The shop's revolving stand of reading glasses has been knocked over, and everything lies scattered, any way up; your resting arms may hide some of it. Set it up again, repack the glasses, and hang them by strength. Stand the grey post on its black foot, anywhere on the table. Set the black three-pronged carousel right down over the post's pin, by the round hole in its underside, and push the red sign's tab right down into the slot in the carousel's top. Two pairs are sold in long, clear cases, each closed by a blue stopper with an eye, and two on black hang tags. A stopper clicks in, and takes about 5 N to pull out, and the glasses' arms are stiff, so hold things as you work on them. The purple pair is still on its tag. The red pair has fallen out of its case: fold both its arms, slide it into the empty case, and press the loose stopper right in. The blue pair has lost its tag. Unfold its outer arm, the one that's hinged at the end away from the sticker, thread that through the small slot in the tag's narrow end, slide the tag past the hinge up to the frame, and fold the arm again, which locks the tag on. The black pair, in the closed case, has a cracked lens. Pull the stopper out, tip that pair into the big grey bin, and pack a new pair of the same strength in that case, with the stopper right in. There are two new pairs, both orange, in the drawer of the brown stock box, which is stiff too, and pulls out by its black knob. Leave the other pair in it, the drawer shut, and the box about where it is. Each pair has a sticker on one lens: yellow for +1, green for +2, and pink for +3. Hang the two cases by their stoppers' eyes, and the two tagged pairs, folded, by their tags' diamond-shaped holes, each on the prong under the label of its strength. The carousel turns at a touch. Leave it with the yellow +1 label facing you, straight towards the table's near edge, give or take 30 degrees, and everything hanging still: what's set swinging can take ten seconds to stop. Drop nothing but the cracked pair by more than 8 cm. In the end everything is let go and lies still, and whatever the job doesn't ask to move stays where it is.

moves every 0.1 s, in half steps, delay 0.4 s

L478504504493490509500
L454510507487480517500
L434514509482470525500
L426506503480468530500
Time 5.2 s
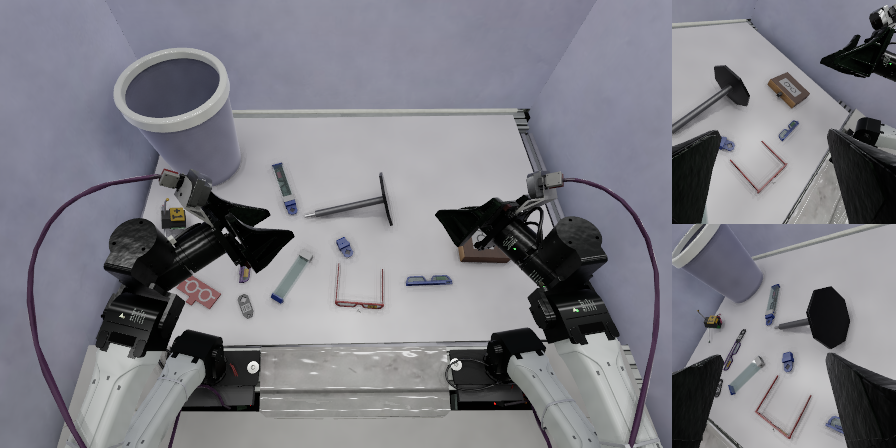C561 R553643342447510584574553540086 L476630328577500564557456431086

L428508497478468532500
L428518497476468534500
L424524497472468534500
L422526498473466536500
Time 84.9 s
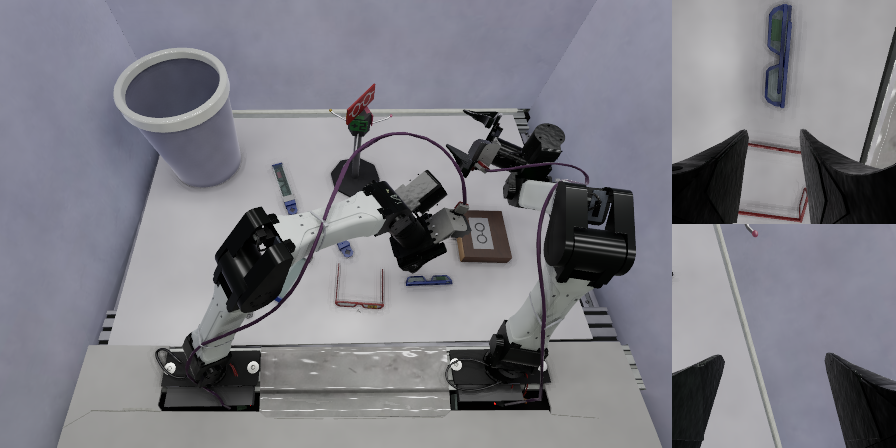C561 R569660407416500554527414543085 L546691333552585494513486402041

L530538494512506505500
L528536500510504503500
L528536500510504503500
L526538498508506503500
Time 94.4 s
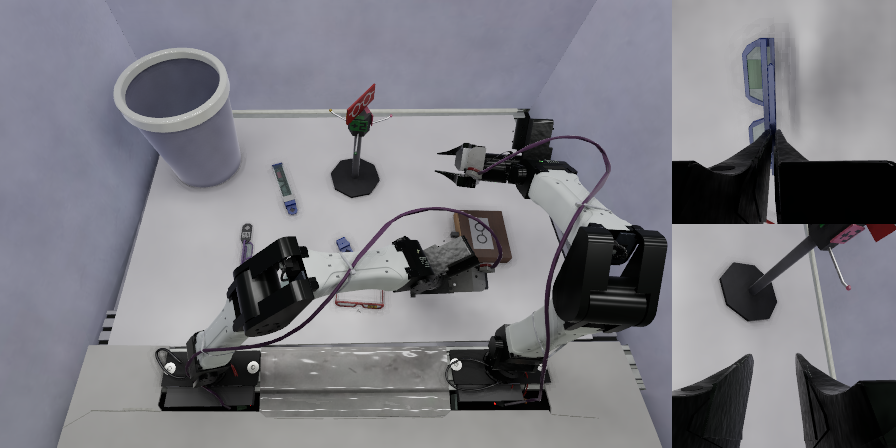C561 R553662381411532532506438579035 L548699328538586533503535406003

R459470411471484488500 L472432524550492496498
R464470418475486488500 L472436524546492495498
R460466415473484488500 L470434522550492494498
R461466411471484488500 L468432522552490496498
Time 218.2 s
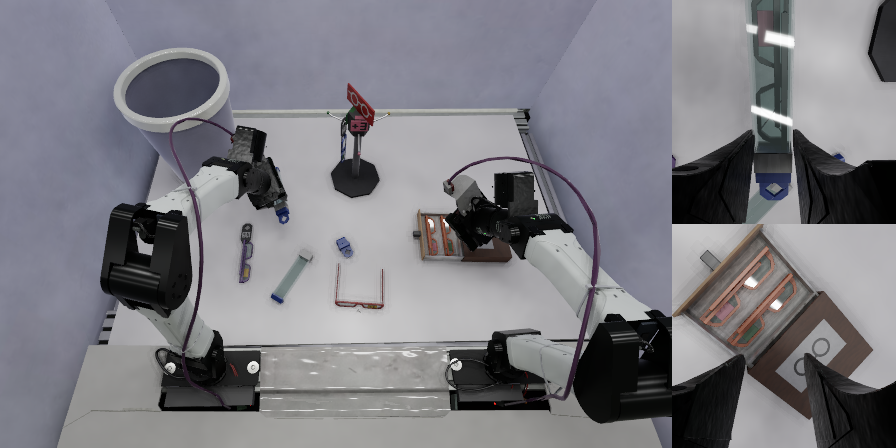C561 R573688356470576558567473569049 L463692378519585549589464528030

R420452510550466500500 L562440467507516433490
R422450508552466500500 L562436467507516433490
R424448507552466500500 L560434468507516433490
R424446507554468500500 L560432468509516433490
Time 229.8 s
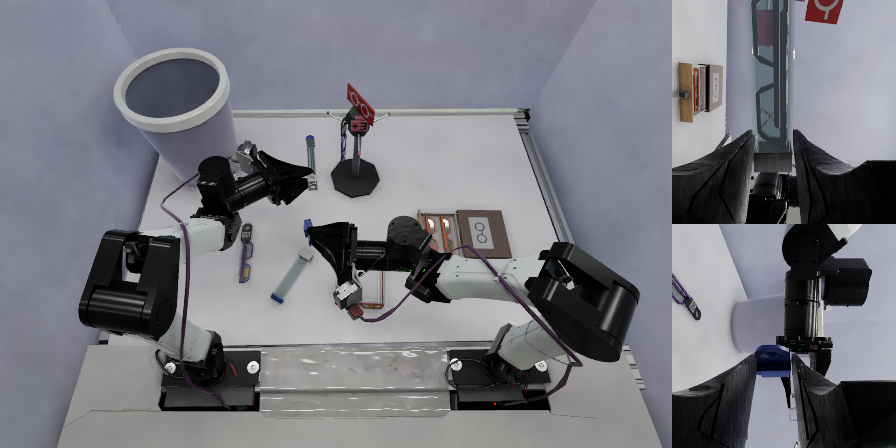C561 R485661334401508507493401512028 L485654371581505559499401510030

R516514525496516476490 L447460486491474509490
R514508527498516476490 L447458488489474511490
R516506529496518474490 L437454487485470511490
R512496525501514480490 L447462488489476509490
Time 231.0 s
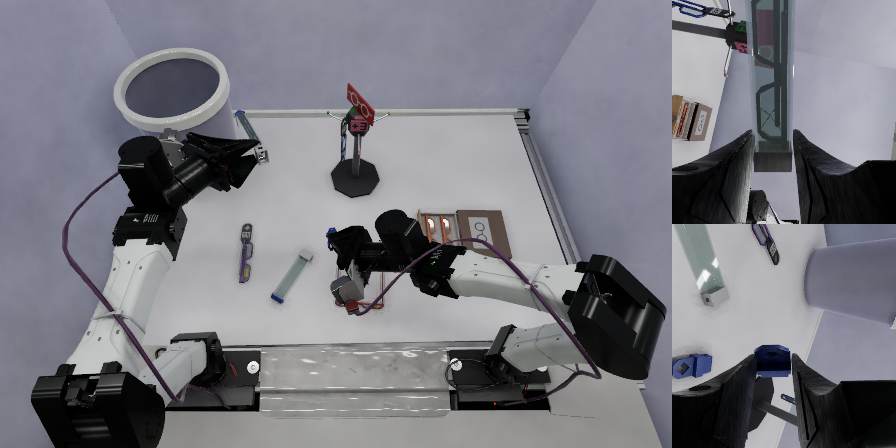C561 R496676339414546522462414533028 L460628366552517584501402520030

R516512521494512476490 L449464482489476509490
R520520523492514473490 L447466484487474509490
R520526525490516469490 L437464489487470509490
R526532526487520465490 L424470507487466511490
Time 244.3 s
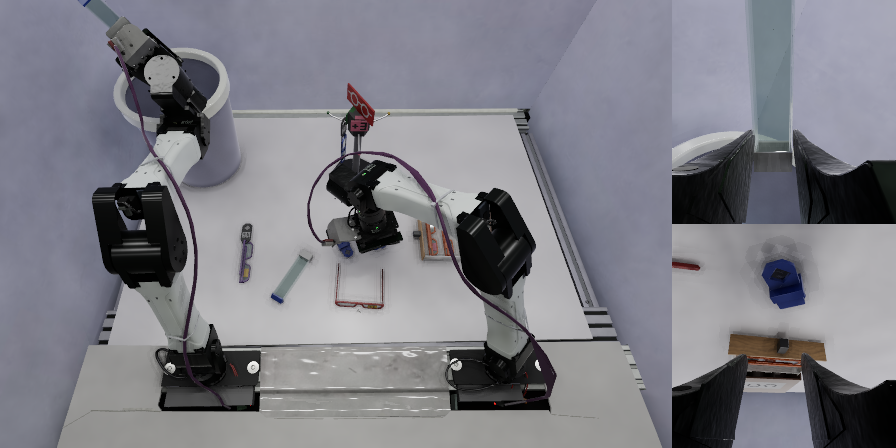C561 R535695354516598506480497598045 L398614420431472566571461558030

R559446478503564508500 L500504500
R553454482503564508500
R547462489505562508500
R540468497507562508500
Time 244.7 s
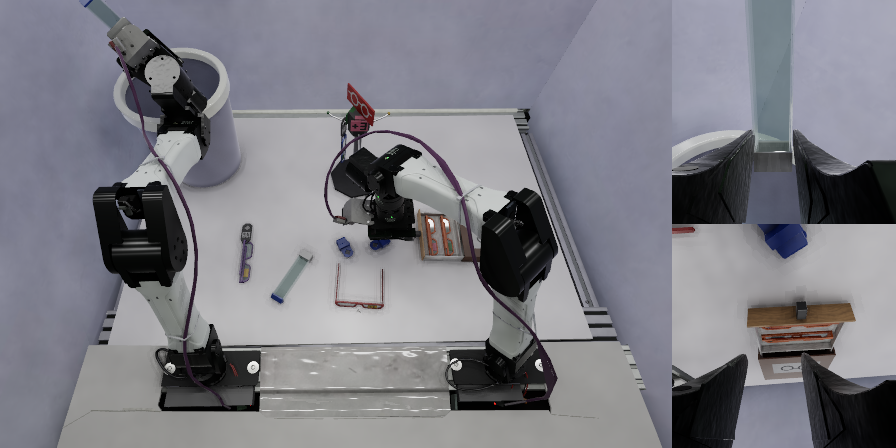C561 R543688353515599504509495600045 L397615420431472567571461558030

R534472504507562508500
R527478512509564509500
R521484519511564509500
R516494527511564509500
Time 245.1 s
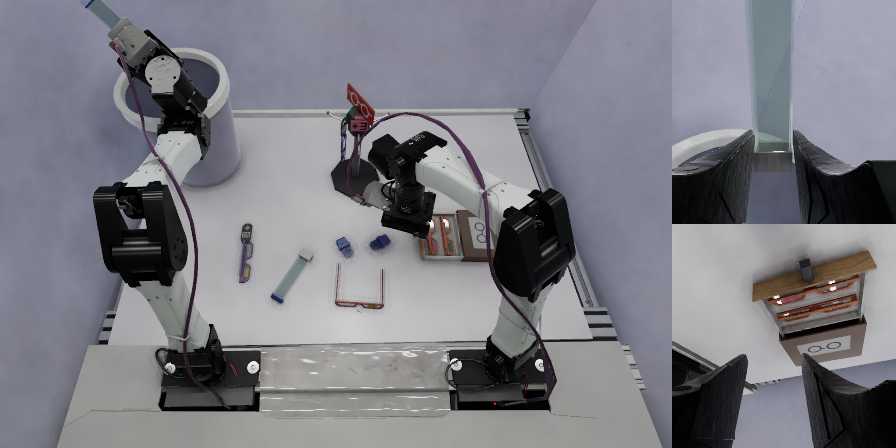C561 R551685352514599500536495593045 L397615420431472567571461558030

R512506531509562509500
R509518537507562510500
R507530546507564510500
R504536552509564509500
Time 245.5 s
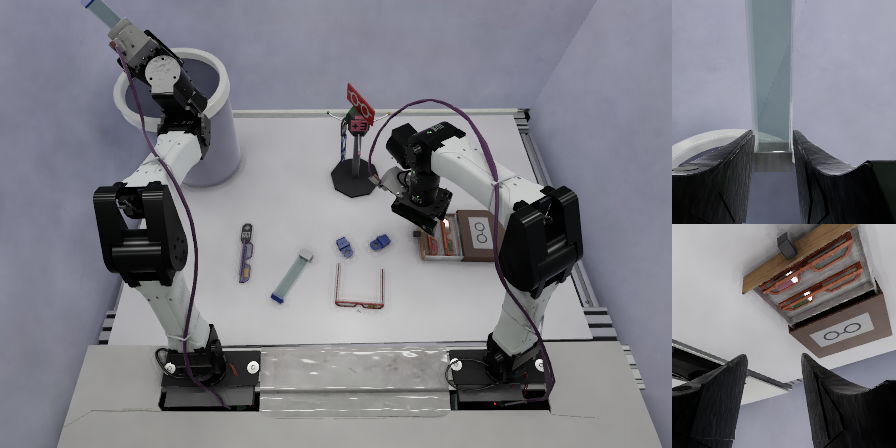C561 R556684354511599498561494579045 L397615420431472567571461558030

R500536556511564509500
R498536558513564509500
R498536560513564509500
R495524548511548507500
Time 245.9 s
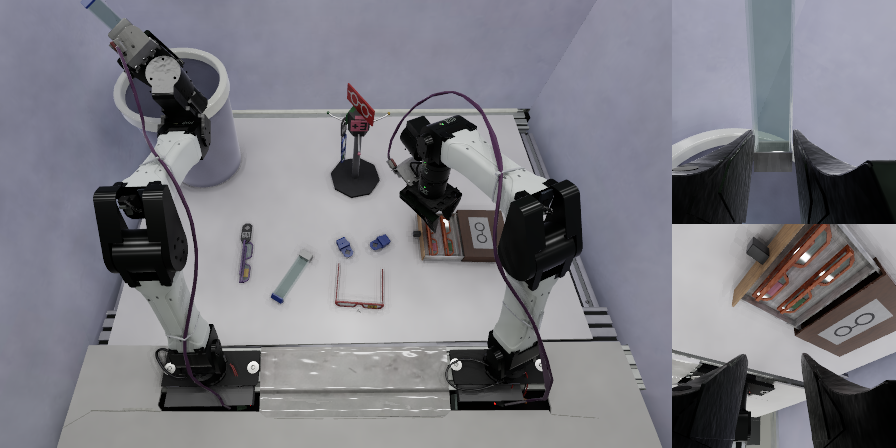C561 R559687357509600496578495562045 L397615420431473567571462558030

R497520546511544507500
R497518544511540507500
R497518544511540507500
R499514536508532505500
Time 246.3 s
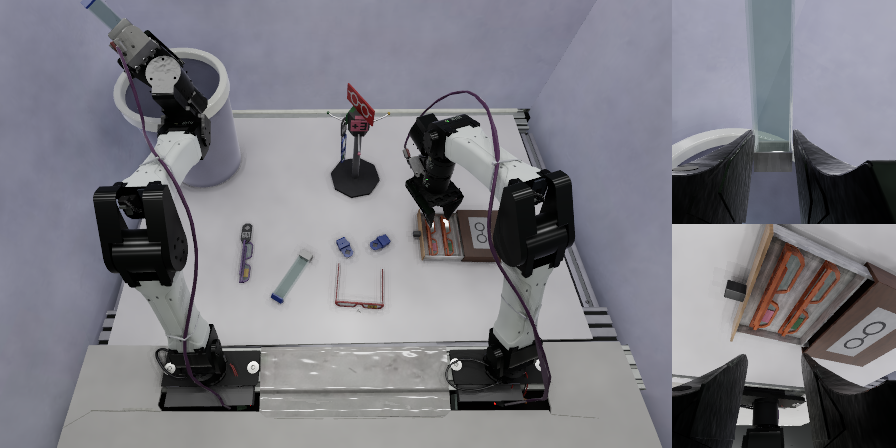C561 R561693363506600496592496538045 L397615420431473567571462558030

R498512534508530503500
R496508530508526503500
R496506532508526505500
R498508532508526505500
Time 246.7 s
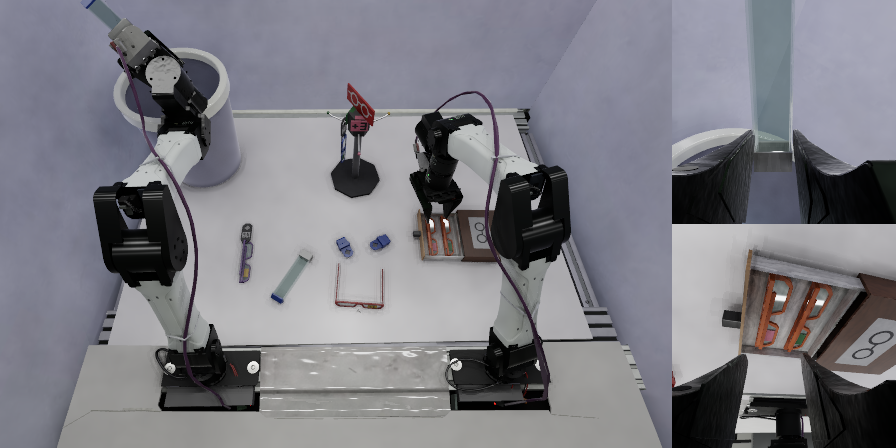C561 R561697367504600496597497523045 L397615420431473567571462558030

R500510532508526503500
R500510532508524503500
R498506528508520503500
R498502524508514503500
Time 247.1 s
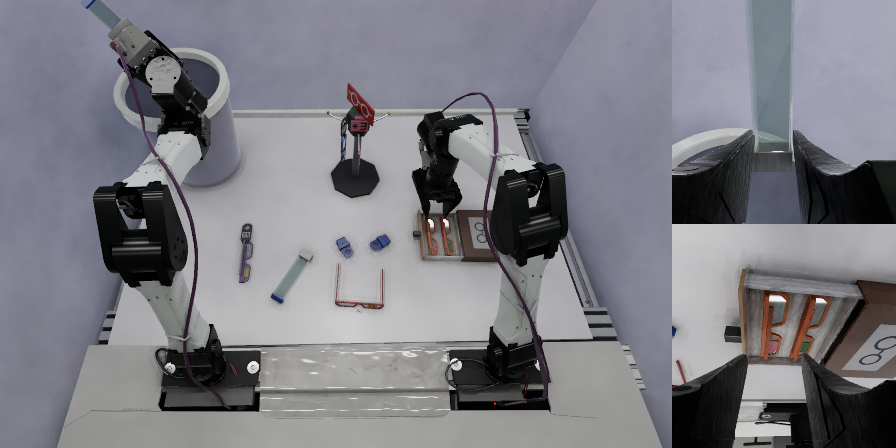C561 R561699370503600497599498512045 L397615420431473567571462558030

R498498522508512503500
R497498520506508504500
R499498518506508502500
R499498518506508502500
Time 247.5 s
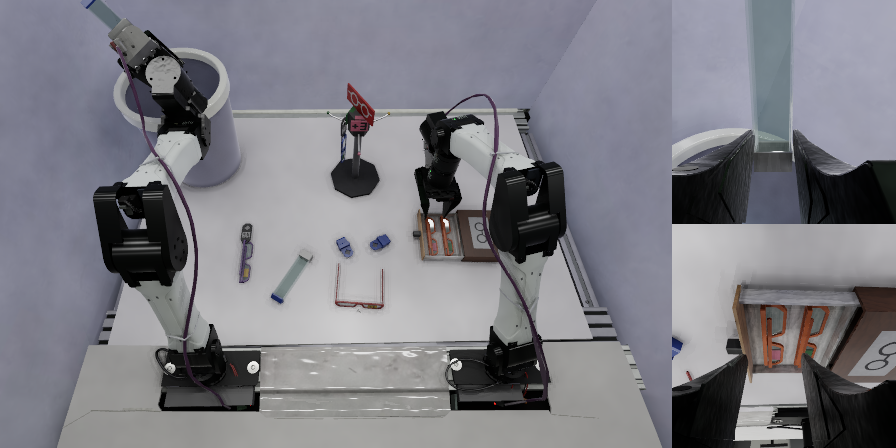C561 R562700371502600497600498504045 L397615420431473567571462558030

R501498514506506502500
R501498510
R500500506
hold
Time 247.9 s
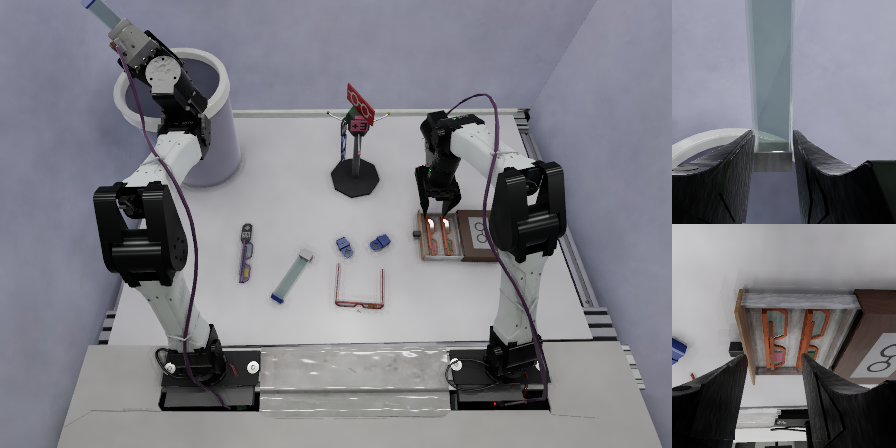C561 R561700372501600498600499502045 L397615420431473567571462558030

hold
hold
hold
R500506496498500500493
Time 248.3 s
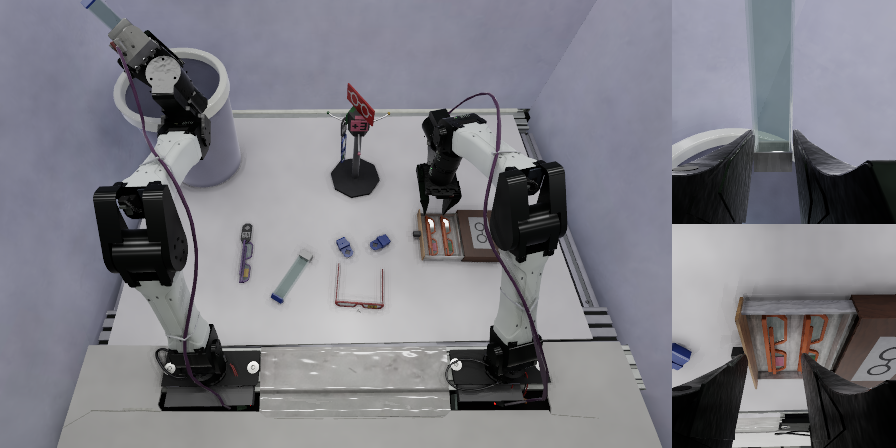C561 R562700374501600500600499500045 L397615420431473567571462558030

R500516494498502500493
R502524494498502500489
R501532490496502500494
R503540486494502500500
R505546482492502499500
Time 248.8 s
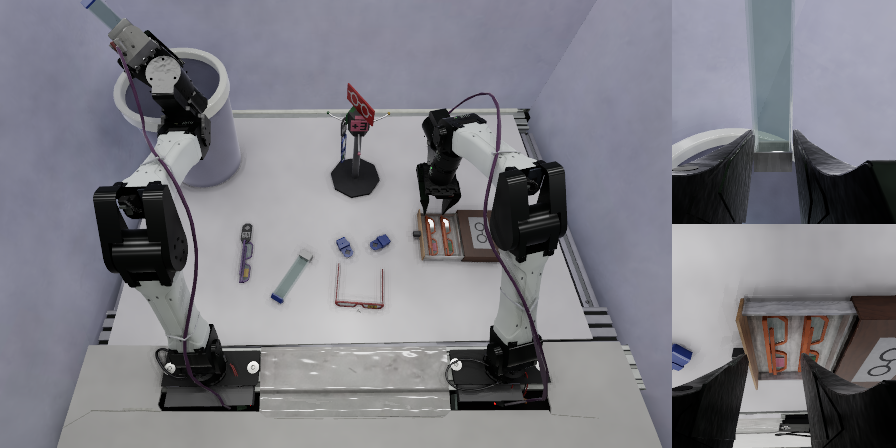C561 R561700374501600501600499500041 L397615420431473567571462558030

R505540482492502499500
R505538484492502499500
R505536484494500498500
R505536482494500498500
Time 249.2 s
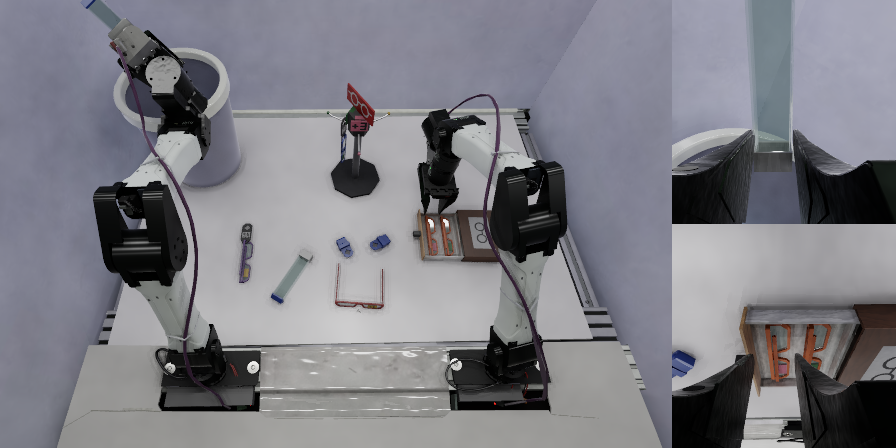C561 R561702375500600503600500500033 L397615420431473567571462558030

R507538479492500499500
R507538481492500499500
R505540482492500499500
R507534481492500499500
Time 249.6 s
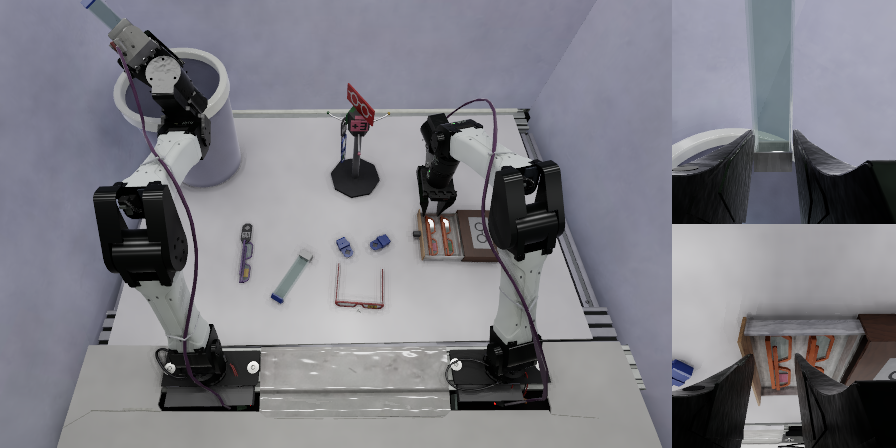C561 R561706375500600503600500499033 L397615420431473567571462558030

R507528479492500499500
R507522479492500499500
R507520479492500499500
R506518477492500499500
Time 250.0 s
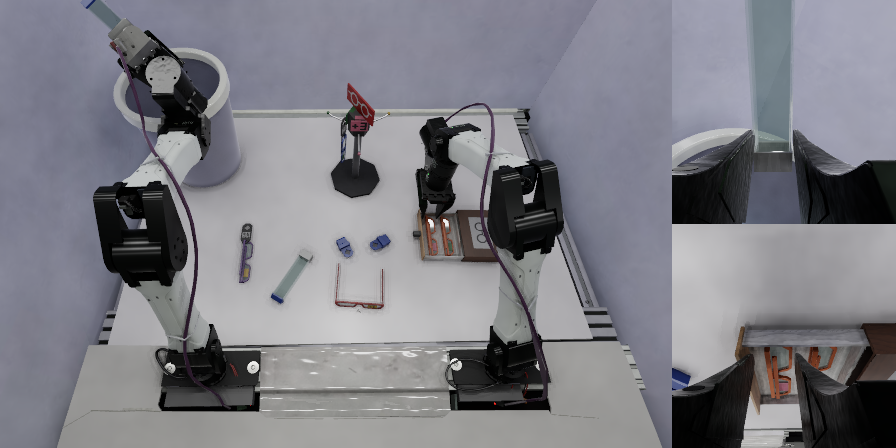C561 R561709375499600502600501499033 L397615420431473567571462558030

R506518477492500499500
R507516479494500498500
R503510490
R502504496
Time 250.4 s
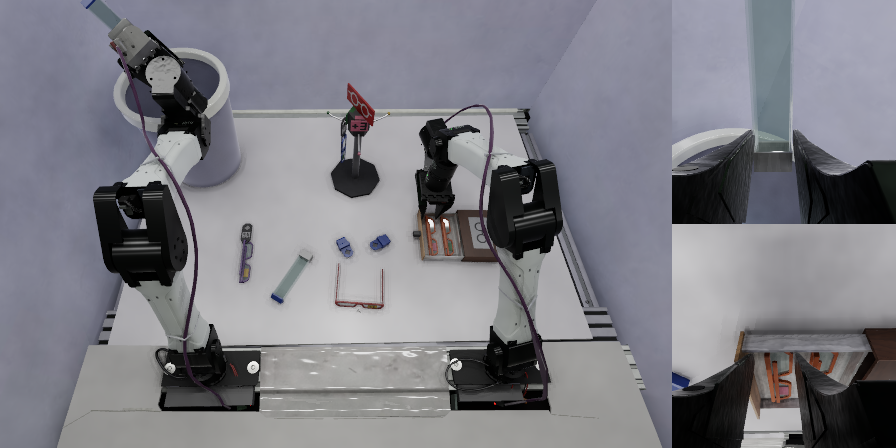C561 R561709375499600502600501499033 L397615420431473567571462558030

hold
R502500498500500500466
R502500498500500498466
R498500498500500500477
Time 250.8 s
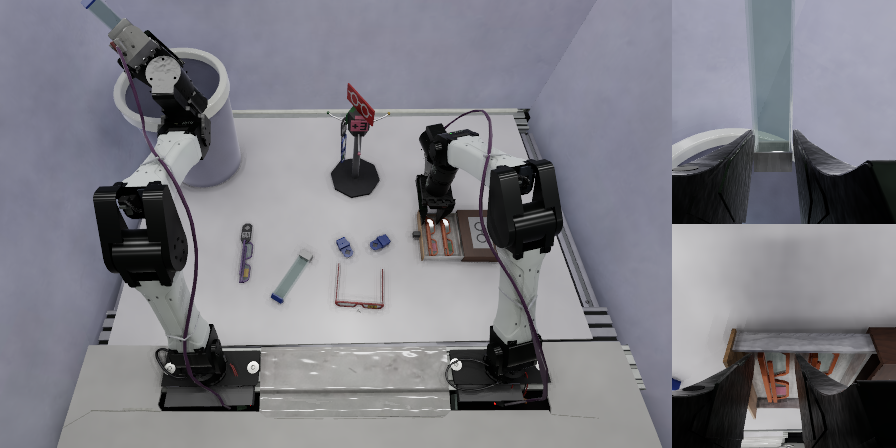C561 R561711373500600500600500499033 L397615420431473567571462559030

R498500498500498500477
R498500498500498500477
hold
hold
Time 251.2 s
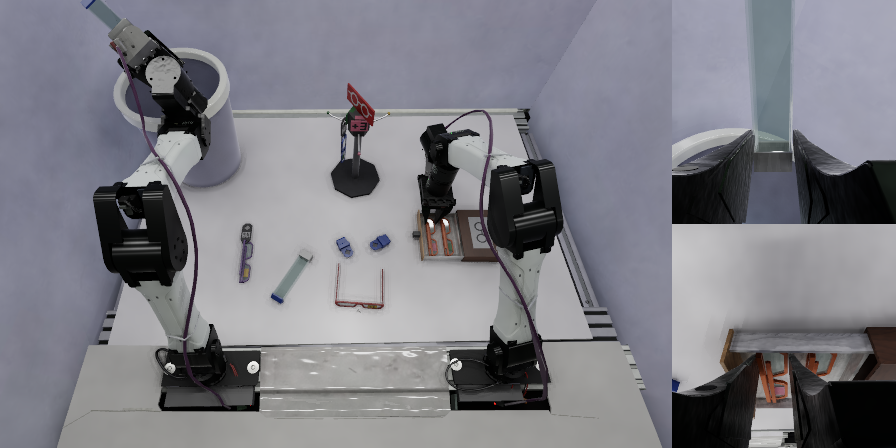C561 R562711373500600499600500498023 L397615420431473567571462559030

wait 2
R498484498 L514502475493504486490
R498468498 L528506450486508475490
R498464498 L532506446486508473490
R498450498 L540498437486510469490
R496434502 L542510437481510463490
R496432504 L533540456476508468490
R487420509510496505490 L539554451469510466490
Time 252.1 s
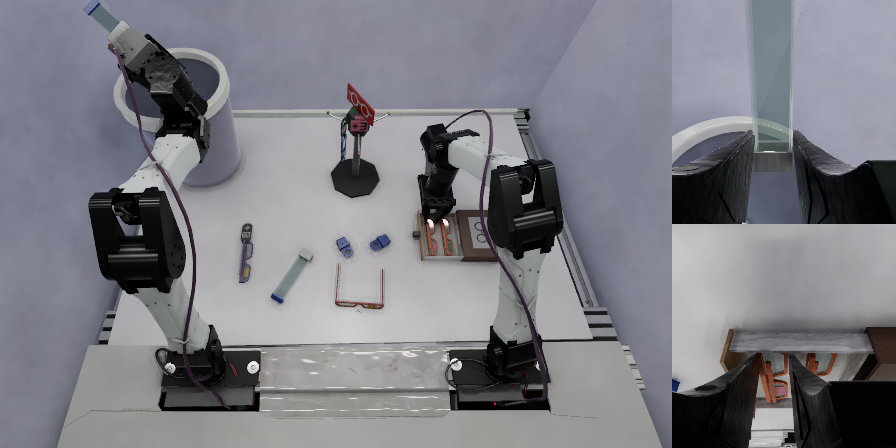C561 R562711373500600499600500498023 L400616415431481570570460559030

R478412508517492509490 L542560445467512464490
R477414510519492509490 L537558455470510468490
R464408507527484514490 L540546445471512466490
R450412500533478518490 L546536441473512462490
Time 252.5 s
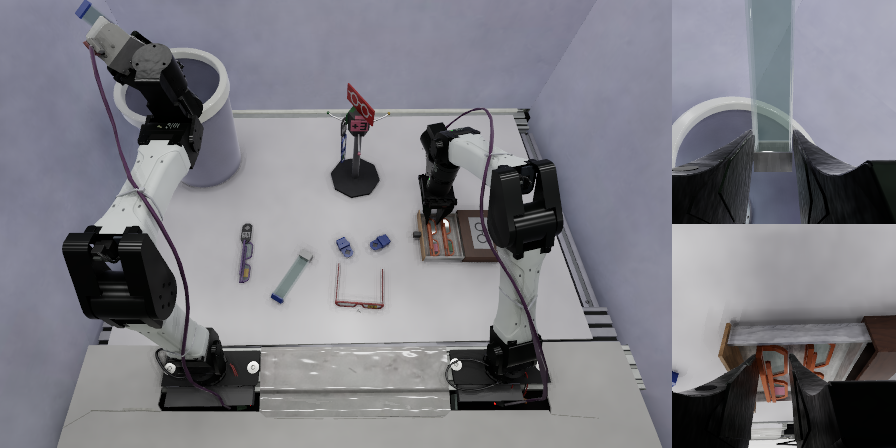C561 R562709371501600496600499498023 L405611405432493573566451557030

R454428497529478516490 L541528453478512468490
R448426502535474519490 L546514445479512465490
R445426510540474523490 L548510436479512461490
R453438509535476519490 L540508447482510467490
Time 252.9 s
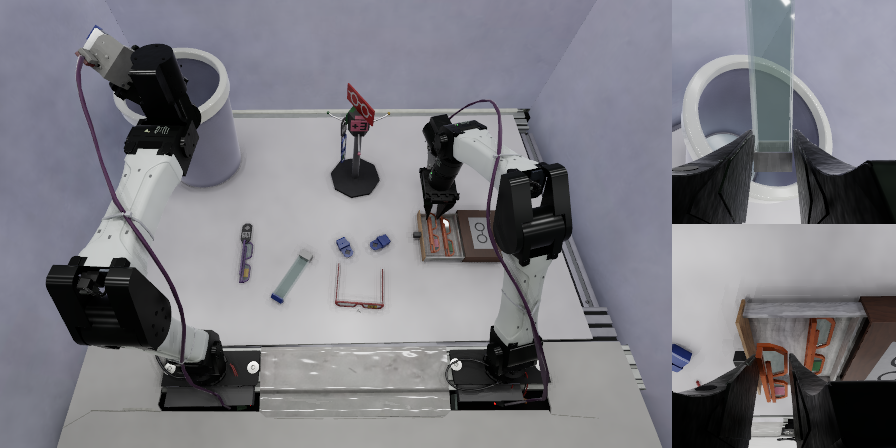C561 R560702371497600503600503501023 L410617397436511576562449560030

R447430510540474521490 L546508441481512465490
R439424514544472525490 L549512434477512462490
R447434514538476521490 L542514447480510467490
R443426512542474523490 L546510441479512465490
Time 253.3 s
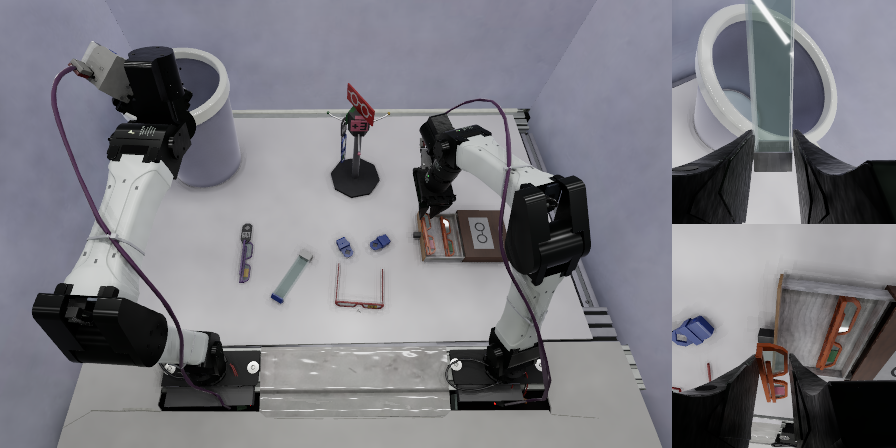C561 R554695368489599513599509512023 L416620388443529577557446562030

R437420517544474525490 L549514432477512462490
R447432512538476521490 L544512445480510467490
R439422512542474525490 L550512444479512463490
R433416513548470527490 L556518444477512460490
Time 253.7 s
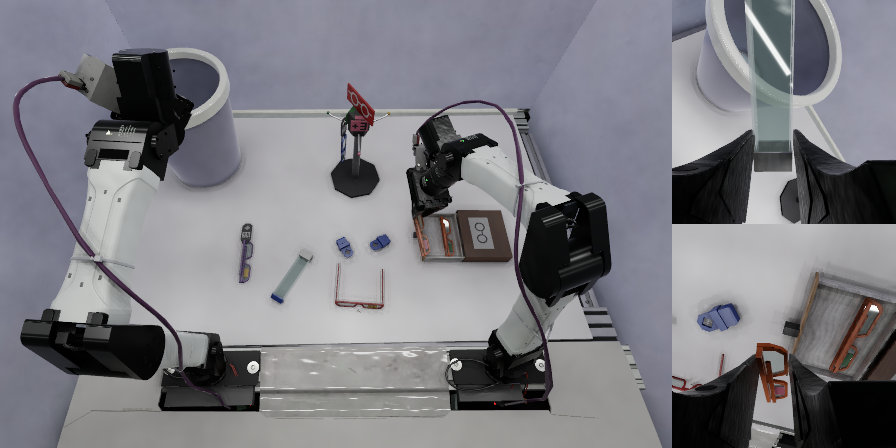C561 R548689366479595524596515523023 L422621378453544577551443564030

R426410507552468528490 L565530449473514454490
R416400506556464532490 L569532455472516452490
R415392510559464534490 L568536467470516450490
R417392512559464536490 L567540479470516450490
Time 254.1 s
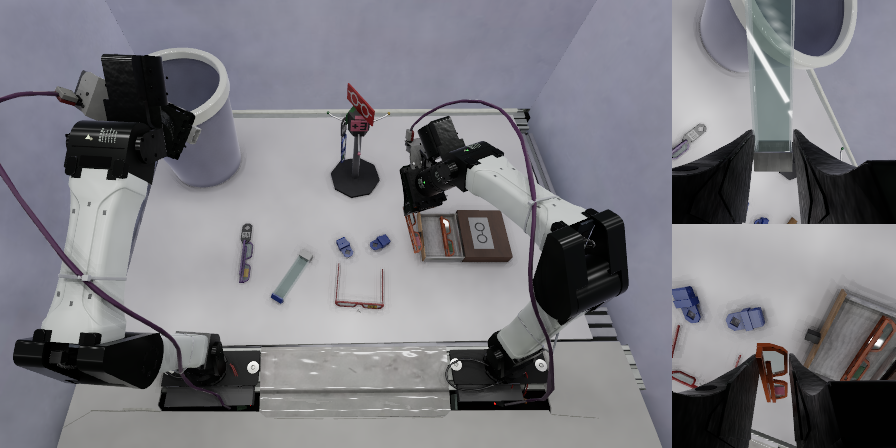C561 R541683365467588535591520536023 L429623368468560573544441568030

R417394510559464534490 L568542493470516448490
R414392508559464536490 L567550509470514448490
R414388506561464536490 L568558519468514448490
R414384504561462536490 L570566525466516448490
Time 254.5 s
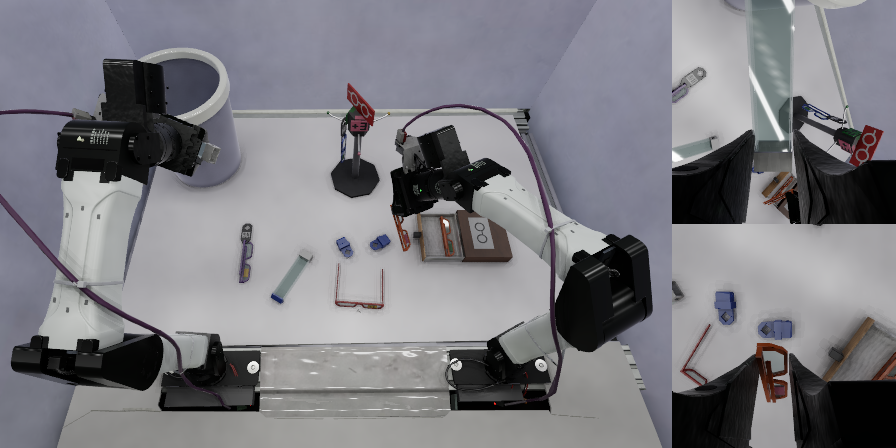C561 R531675362451575544582521554023 L439628361489574566537441572030

R416378504561462538490 L570572523464516446490
R414376502563462538490 L570576523464516446490
R416374500563464538490 L568574525464516446490
R417374496563464538490 L570568529468516446490
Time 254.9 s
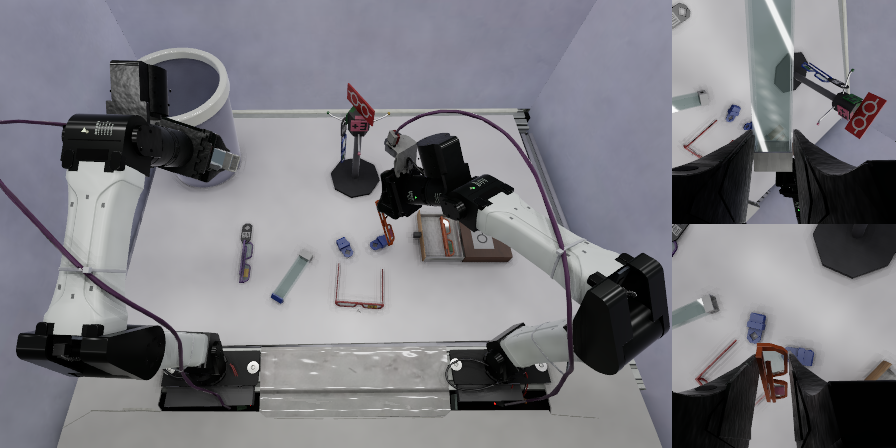C561 R522669360437561548571520567023 L447632360508580559530442576030

R417368494563464540490 L571562533470516446490
R421366490563464540490 L571562533470516444490
R421366488565464539490 L570560531470516444490
R421370486563464540490 L570560529470516444490
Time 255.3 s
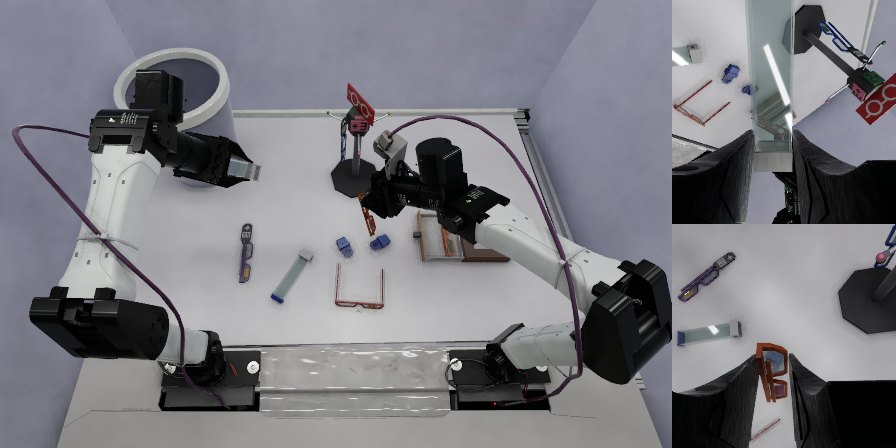C561 R510660359421541547555512582023 L457643361534585541523450584030

R423378486563464538490 L572558527470516442490
R425386485561464536490 L572558525470516442490
R445406490548474529490 L554540520479512453490
R449402488546476529490 L539522513486508467490
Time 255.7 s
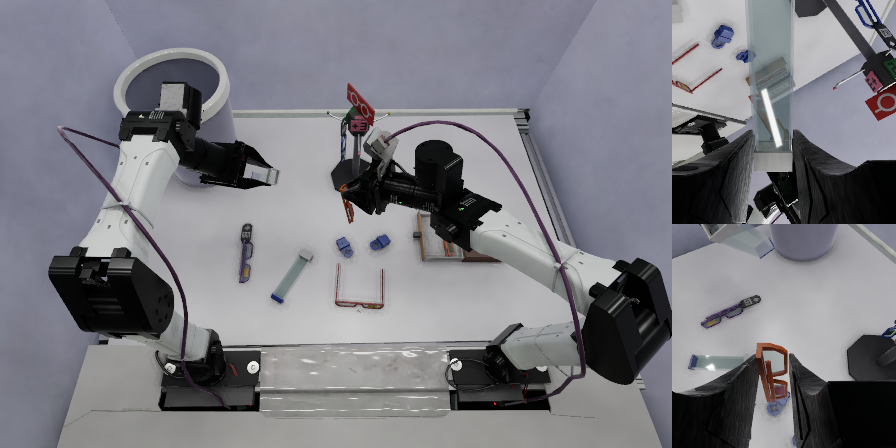C561 R500648357410518540540500591023 L466652364554580526519458589030

R453396487546478531490 L525504508492504478490
R453394487546478531490 L518498505495504484490
R461402491540482525490 L514504503493504488490
R467398492538484525490 L514506501491504489490
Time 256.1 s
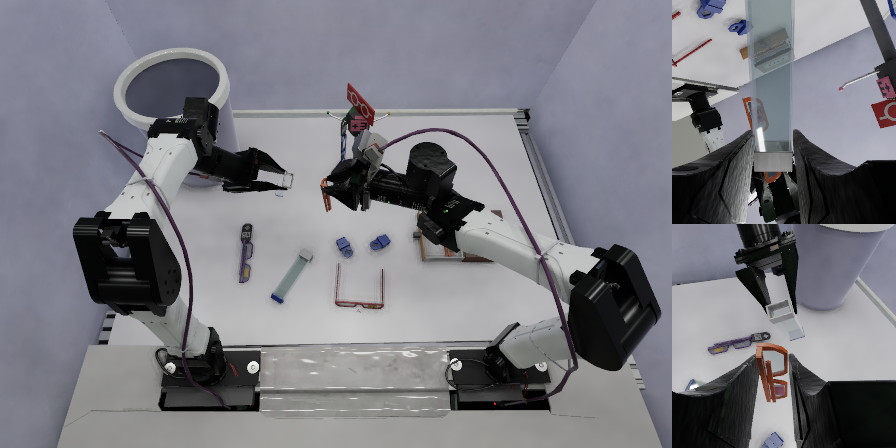C561 R492643355405505530529490595023 L472660366568571516516464592030

R471396494536486525490 L512508501491502491490
R471400494534488526490 L508510501494502494490
R473410494532490522490 L502506502
R475414494530490520490
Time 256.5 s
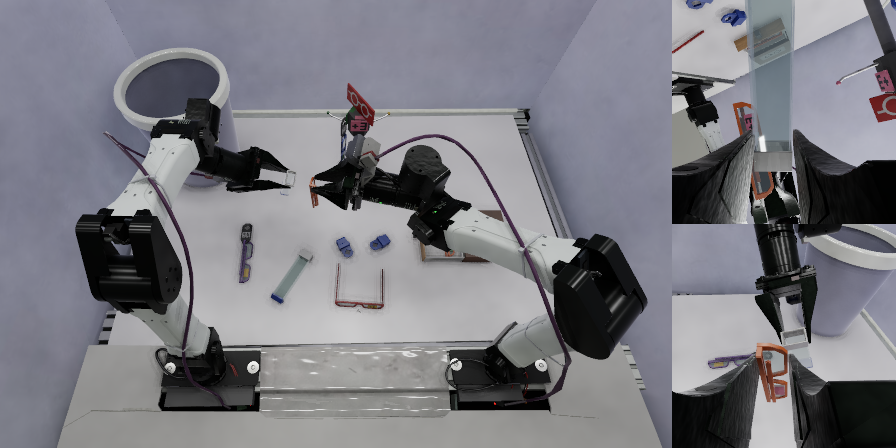C561 R487640353402495520521481596023 L474659367572567516515463592030

R478412496530490520490
R478414496530492520490
R480420495528492520490
R484426495523494518490
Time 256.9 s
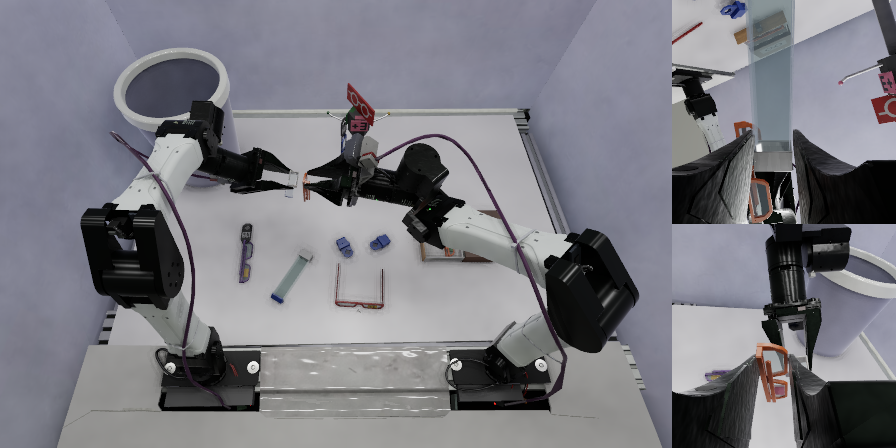C561 R484636352402489514517475596023 L475660367574566513514465593030

R488430499521496517490
R490430501519498515490
R492432501519498515490
R492432501519500513490
